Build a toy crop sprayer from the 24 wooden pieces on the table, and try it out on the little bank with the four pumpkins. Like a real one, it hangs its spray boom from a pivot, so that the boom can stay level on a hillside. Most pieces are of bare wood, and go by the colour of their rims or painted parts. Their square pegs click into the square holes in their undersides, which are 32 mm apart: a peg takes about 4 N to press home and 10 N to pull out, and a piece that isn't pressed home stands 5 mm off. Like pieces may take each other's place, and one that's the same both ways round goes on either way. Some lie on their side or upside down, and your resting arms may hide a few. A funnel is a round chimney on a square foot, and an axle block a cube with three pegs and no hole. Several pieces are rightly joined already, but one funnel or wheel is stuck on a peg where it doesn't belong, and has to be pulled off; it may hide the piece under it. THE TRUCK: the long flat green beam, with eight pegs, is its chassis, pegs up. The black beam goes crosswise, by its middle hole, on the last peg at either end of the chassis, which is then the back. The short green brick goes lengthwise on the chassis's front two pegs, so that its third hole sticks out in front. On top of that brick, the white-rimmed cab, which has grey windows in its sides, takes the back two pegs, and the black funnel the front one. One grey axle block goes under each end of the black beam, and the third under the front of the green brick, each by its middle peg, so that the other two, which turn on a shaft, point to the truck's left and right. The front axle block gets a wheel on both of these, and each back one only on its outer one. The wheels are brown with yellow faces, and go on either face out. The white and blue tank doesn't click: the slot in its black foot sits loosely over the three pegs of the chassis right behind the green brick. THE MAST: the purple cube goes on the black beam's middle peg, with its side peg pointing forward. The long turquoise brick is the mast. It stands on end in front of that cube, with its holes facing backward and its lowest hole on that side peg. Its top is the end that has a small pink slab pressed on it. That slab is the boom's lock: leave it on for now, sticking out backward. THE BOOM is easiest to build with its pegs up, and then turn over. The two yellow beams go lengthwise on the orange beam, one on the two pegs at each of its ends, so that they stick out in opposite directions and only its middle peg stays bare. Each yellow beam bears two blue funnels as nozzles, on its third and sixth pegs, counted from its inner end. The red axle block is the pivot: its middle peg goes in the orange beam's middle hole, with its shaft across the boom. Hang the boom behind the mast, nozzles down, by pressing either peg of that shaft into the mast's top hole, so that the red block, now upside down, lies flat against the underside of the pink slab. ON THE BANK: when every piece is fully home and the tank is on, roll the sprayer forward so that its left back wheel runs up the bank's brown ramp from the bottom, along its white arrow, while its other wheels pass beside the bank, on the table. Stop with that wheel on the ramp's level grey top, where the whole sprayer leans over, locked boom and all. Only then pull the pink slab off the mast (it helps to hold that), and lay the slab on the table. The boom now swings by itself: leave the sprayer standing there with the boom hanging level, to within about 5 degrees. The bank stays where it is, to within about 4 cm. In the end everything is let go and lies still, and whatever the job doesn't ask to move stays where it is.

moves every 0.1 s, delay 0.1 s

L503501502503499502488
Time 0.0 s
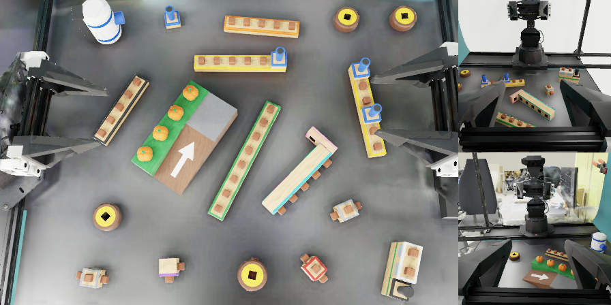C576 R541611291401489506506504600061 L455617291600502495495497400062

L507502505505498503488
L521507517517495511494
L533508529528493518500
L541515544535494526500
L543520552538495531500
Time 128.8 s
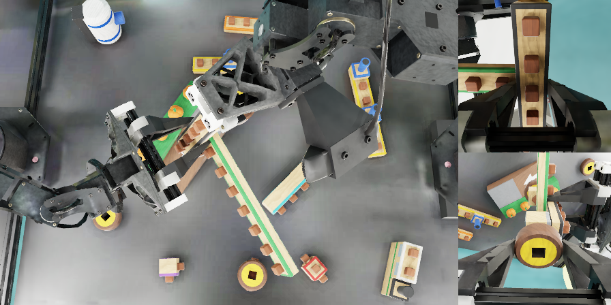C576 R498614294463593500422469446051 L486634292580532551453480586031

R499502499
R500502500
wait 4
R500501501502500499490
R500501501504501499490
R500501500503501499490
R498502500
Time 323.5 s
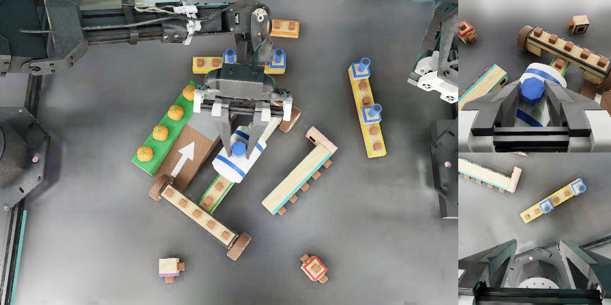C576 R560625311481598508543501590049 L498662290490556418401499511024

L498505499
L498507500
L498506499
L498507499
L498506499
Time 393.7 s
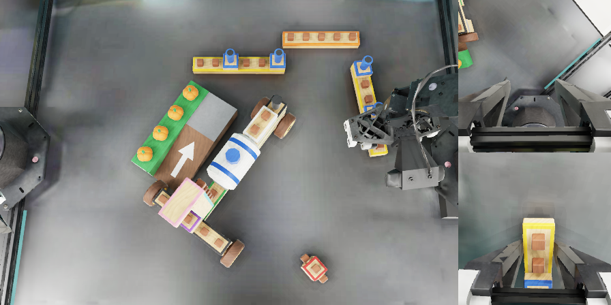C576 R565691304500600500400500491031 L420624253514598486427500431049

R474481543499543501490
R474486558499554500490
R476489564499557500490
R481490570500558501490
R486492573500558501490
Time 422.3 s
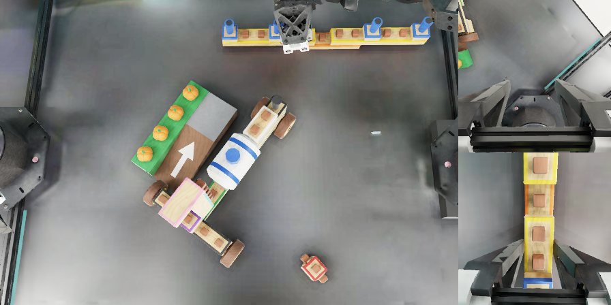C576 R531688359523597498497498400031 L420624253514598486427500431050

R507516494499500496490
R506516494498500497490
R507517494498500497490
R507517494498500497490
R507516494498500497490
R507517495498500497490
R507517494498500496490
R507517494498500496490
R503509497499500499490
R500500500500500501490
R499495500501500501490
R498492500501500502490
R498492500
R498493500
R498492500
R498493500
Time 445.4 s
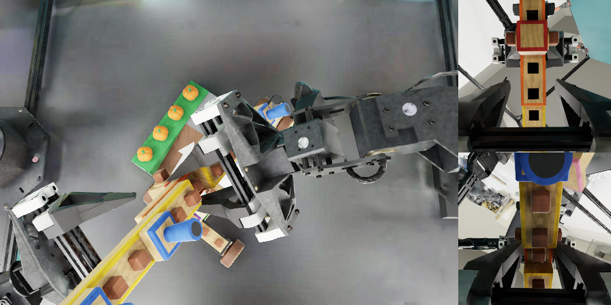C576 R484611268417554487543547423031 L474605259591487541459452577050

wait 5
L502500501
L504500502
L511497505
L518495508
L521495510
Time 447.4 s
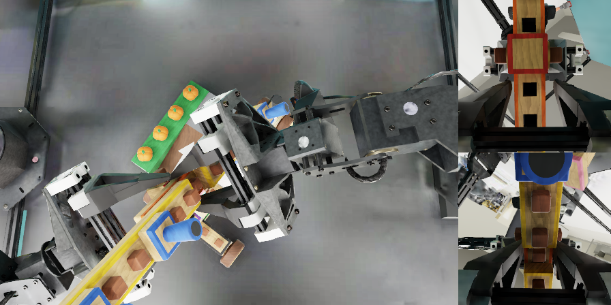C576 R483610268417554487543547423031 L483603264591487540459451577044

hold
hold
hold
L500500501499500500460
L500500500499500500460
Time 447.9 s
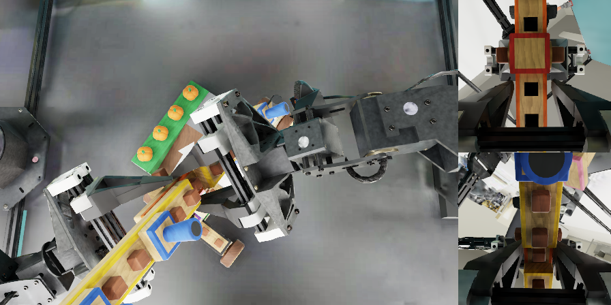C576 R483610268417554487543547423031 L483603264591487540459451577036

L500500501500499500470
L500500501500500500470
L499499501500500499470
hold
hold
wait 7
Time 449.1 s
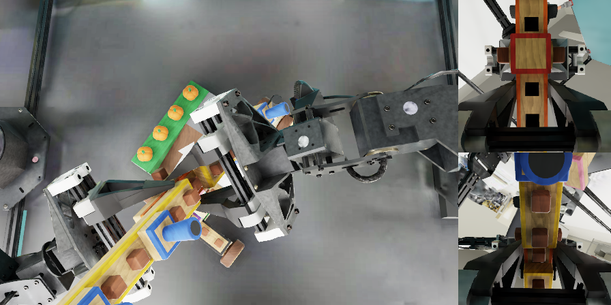C576 R483610268417554487542547423031 L483603264591487540459452578031

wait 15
R501501500500500500516
R500500500500500500516
R500500500500500500513
L501500498
hold
hold
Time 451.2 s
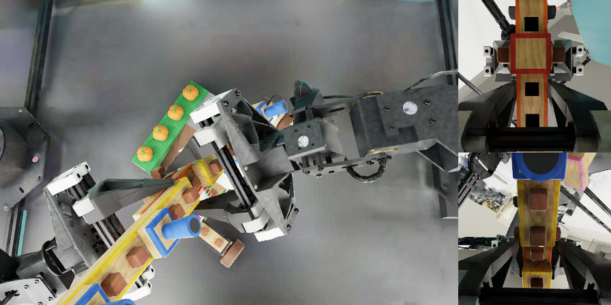C576 R483611268417554487542547423045 L483603264591487540459452577031

hold
R505498501
R508494502
R520487503
R529480504
R535476505
R536477506
R527483505
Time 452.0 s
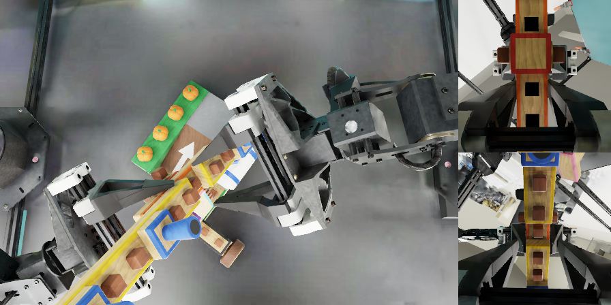C576 R493603269417554487542547423045 L483603264591487540459452578031

R518491504
R509498502
R503500502
R501503501
R500502501
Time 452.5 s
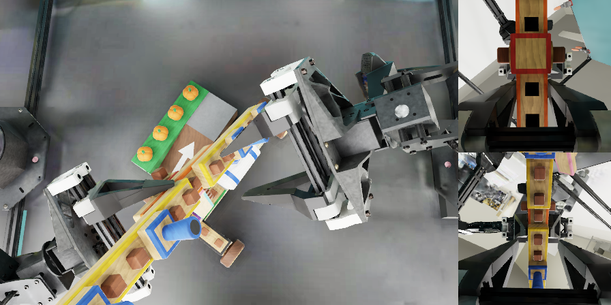C576 R500599270417553487543547423045 L483603264591487540459452578031

R500502501
R500503502
R500502501
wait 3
R496497502502500502505 L498496498497500500490
R492493504504500504505 L497492496494501499490
R477476515513499514500 L492480491483504497490
R464461525521498521500 L487469485472507495490
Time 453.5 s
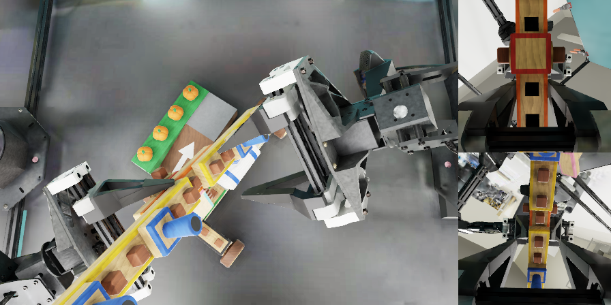C576 R498599271415552489541552425050 L483602264591488541459456580031

R454450535531498528500 L485469479462508495490
R452446540538498531500 L486475478458509498490
R456452539546498530500 L487485476456509502490
R461460536550498528500 L488492475456509504490
R468475527553496525500 L488500473456507507490
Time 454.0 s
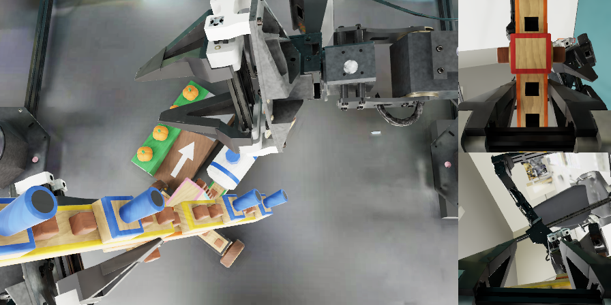C576 R480582286401517503515594470050 L478592257594508533467508594031

R474486522552496521500 L488505472456507509490
R484495511536496513500 L491502480471505506490
R488509505538494510500 L490506479471504507490
R488520501547491511500 L488511476465503510490
R491536497554487513500 L484516472458502513490
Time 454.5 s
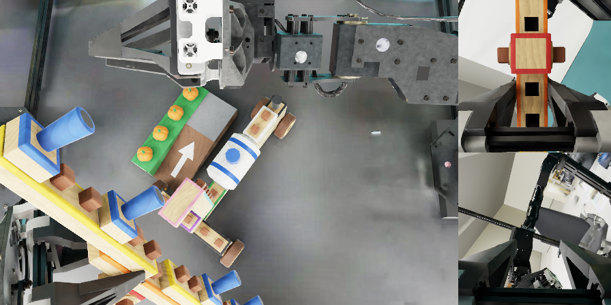C576 R470579293401490497490591539050 L474596249593533517467551579031

R495546495554485513500 L481517471456501515490
R504559488549481512500 L480517470456500517490
R512568485545479511500 L479516471457498518490
R520575484537477509500 L479512473457495518490
R525576484530476507500 L479509473457494519490
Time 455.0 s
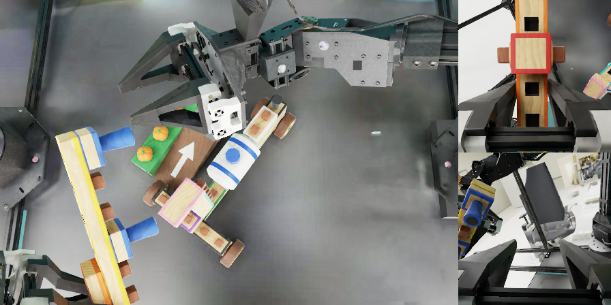C576 R471605290409489460459532586050 L466606238581558491448577536031

R530575486521476505500 L479509475459492520490
R533574488516477503500 L479508476460491521490
R534570489510479502500 L479510479461489523490
R534567488505479501500 L480510481461488523490
R521548483501485501500 L484513487463486524490
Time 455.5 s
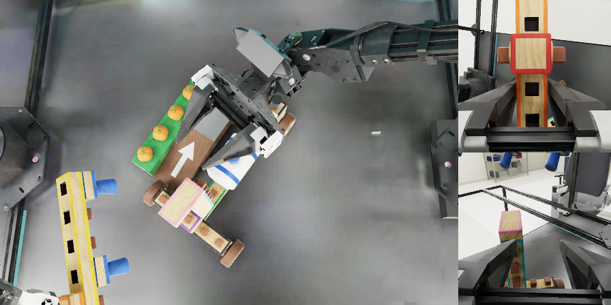C576 R484638284429501429429501571050 L457611228564568465424563483031

R507531479499490500500 L487515491465484525490
R499513481499495500500 L493525501470481526490
R496503483499497500500 L496532508473479526490
R495496490 L502545523484478523490
R496495495 L506555535493479520490
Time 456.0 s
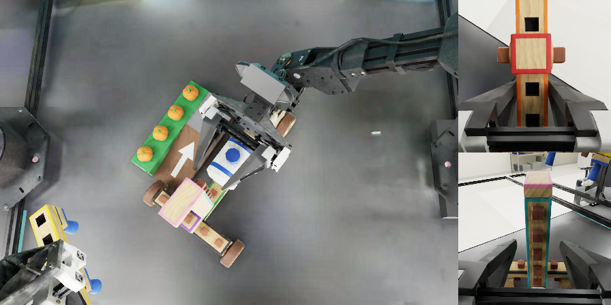C576 R488650278438502421421501562050 L453622229550572452420517442031

R497494498 L506562542501482517490
R497494497 L505567544505484517490
R497494498 L505560542505488515490
R497493497 L506550539504490513490
R498495498 L511531532501493508490
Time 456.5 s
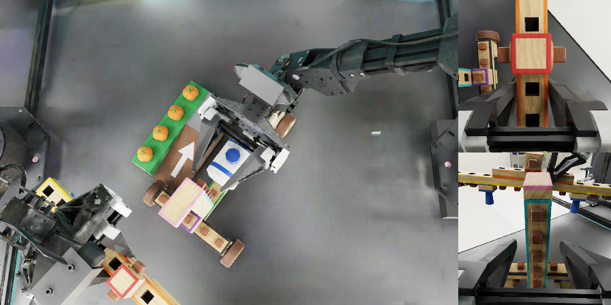C576 R487650278438502421421501562050 L456646248542585467434503425031

R499497498 L513518526499496505490
R499498498 L513509520498497503490
L513506516498497502490
L509504509498498502490
L508500503497498501490
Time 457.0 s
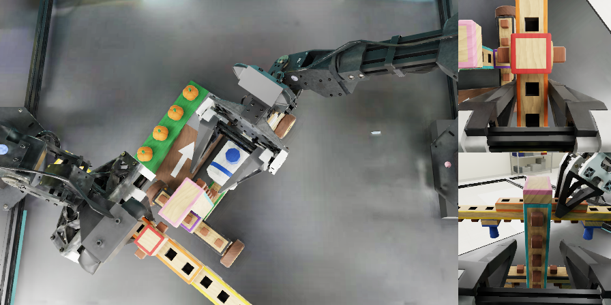C576 R487649277438501421421500562050 L461652260538588472437502422031

L505500498497499501490
L504499496497499500490
L504500496497499500490
L504499496497499500490
L503500496497498500490
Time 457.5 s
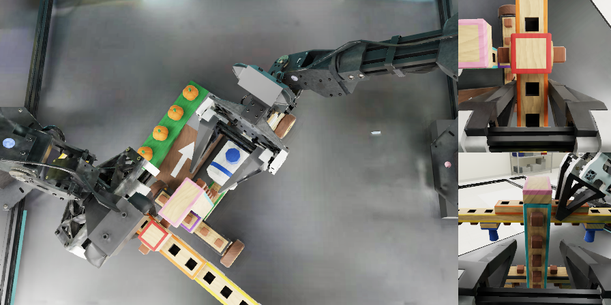C576 R487649277438501421421501562050 L462653261537588471437502423031

L503500496497498500490
L503499496
L501500498
hold
hold
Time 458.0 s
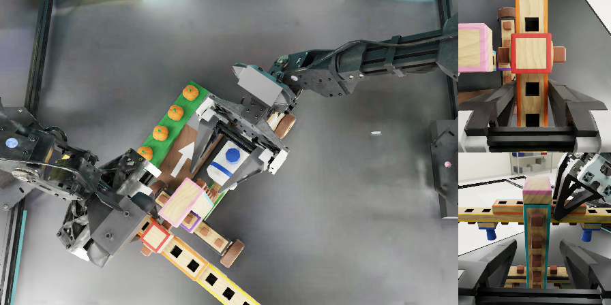C576 R487649277438501421421501562050 L462652260538588470438500422031

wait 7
R499500498
R497500496
R492500490
R488500483499501501500
R486502480
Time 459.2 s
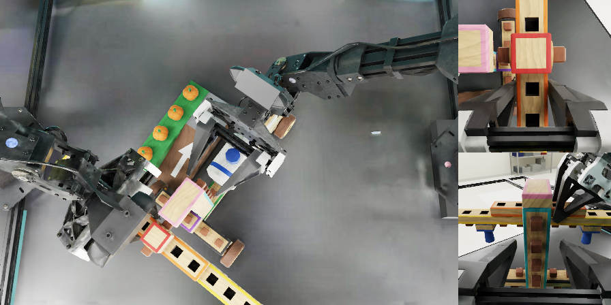C576 R485649275438501421421500562050 L463652260538587470438500421031

R486504481
R489505488
R493505494
R496506499
R498505501
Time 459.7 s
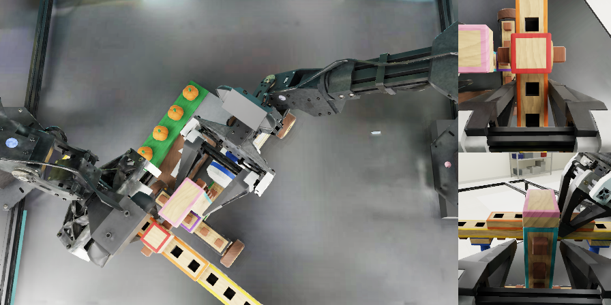C576 R481648268438500422422500562050 L463652260538587470438500421031

R499505501
R499505501
R499505501500500499491
R499505500500500499491
R500503500500500499495
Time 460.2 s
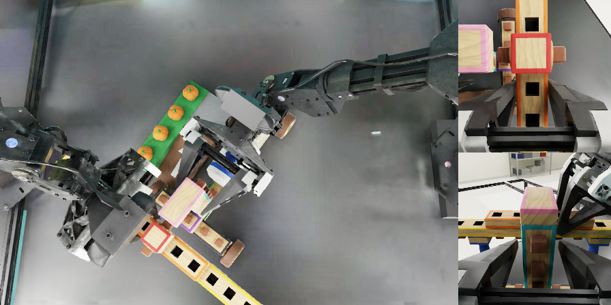C576 R480649268438500422422500562044 L463652260538587470438500421031

hold
hold
hold
R500500500500499500460
R500501501500500500460
R500500500500500500470
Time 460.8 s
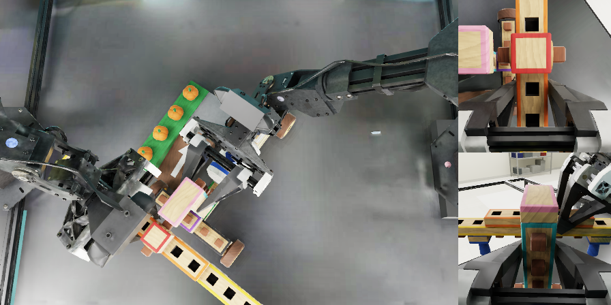C576 R480649268438501422422501562031 L463652260538587470438500421031

R500500501500500500470
R500500501500500500470
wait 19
L501500500500500498490
L500502499
L502502502
L502502504
L503501507
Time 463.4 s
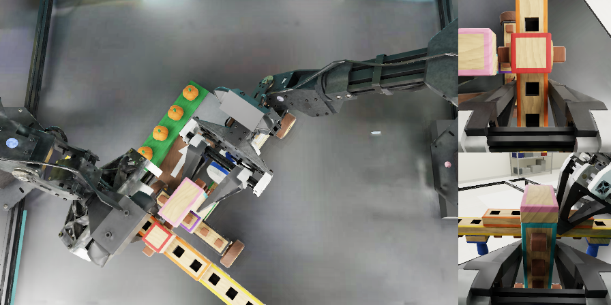C576 R480649268438501421421501562031 L463652260540587470438501421031

L505502508
L506502508
L506501507
L507500507
L507500508
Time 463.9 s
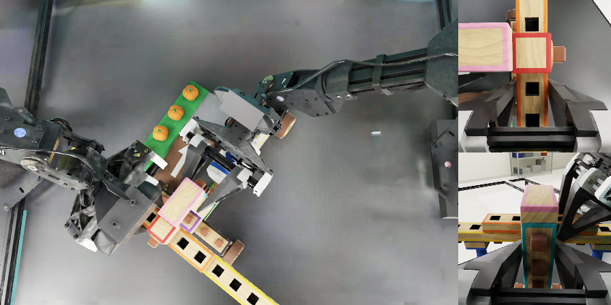C576 R480649268438501421421501562031 L465653264539587470438501422031

L506500505
L503500502
L502500500
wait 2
L502499499
hold
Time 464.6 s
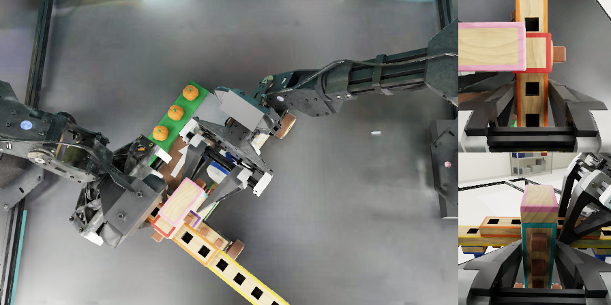C576 R480649268438501421421501562031 L466653265539587470438501421031

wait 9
L500498501
R500500500 L500495499
L500495500
L499497500
R499500499 L499498500
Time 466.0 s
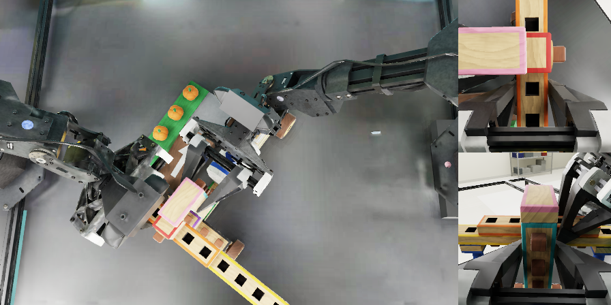C576 R480649268438501421421501562031 L467652265539587469438500422031

R497500498 L500498500
R496501496 L499498500
R495500496 L500498500
R495499496 L499497500
R495500495 L499498500
R496500496
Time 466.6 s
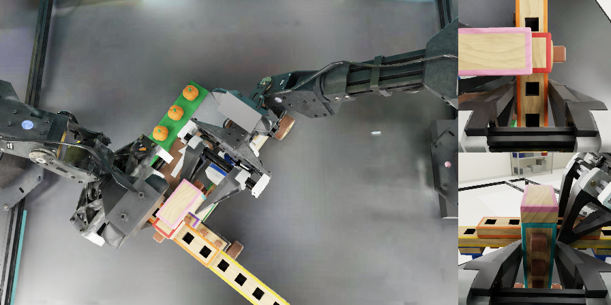C576 R479649268438501421421501562031 L467652265539587470438500421031

R497501496
R497501498
R498500498
R498500498
R498500499
R498501498
R498501499
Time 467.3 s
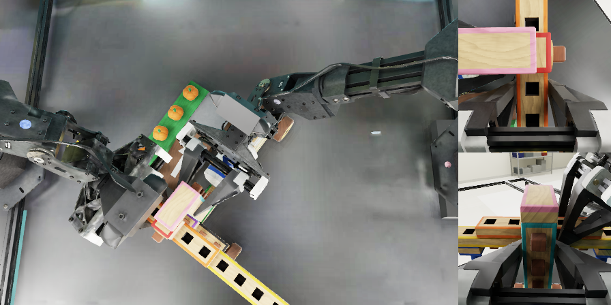C576 R479649267438501421421501562031 L467652265539587470438500422031

hold
hold
R500500500
R500500500
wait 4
R499500498 L500500501
R497500495 L501500501
R498500491500499500490 L502500504500498500490
R498500489500498500490 L504499507500497500490
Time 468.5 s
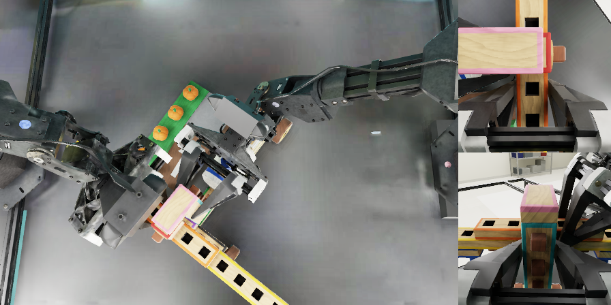C576 R478649266438501422422501562031 L466652265539587469438500422031

R499501489 L504500507500497500490
R500500485500497500490 L505499509500496499490
R500500483500496500490 L507499512500495499490
R501500481500496500490 L507498513500495499490
R502500480500496499490 L508498515500494499490
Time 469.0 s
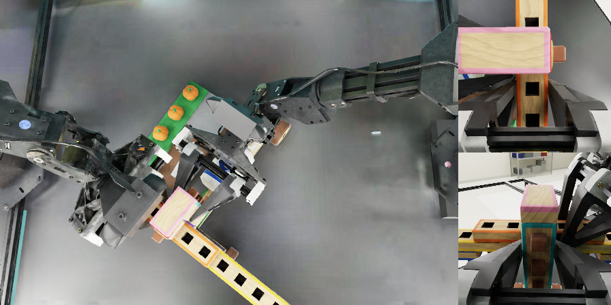C576 R478649265438500421421500562031 L467652265539587469438500421031

R503500478500495500490 L509498516500493499490
R503499476500495500490 L509498517500493499490
R503499472500494500490 L510499520500492499490
R504500470500493500490 L512497521500491499490
R504501467500493500490 L512497523500491499490
R505500467500493499490 L512497523500491498490
R504500467500493500490 L512497522500491498490
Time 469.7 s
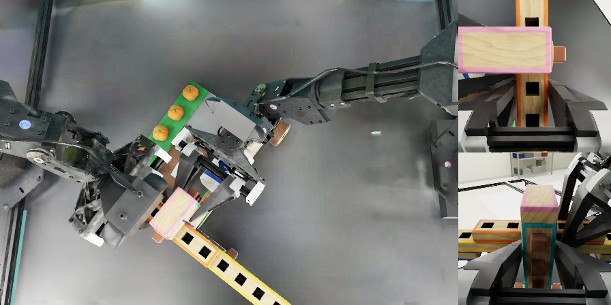C576 R477649265439500421421500561031 L467652265539587469439499421031

R505499468500493500490 L512497523500491498490
R504500468500493499490 L512498523500491499490
R505500467500493500490 L512497523500491498490
R504500468500493500490 L512498523500492499490
R504499468500493500490 L512497523500492498490
R504500469500493500490 L512498523500491499490
R505499469500493500490 L512498524501491499490
R505500468500493500490 L512497523501492498490
R505500468500493500490 L512498524501492498490
R505499468500493500490 L512498524501492498490
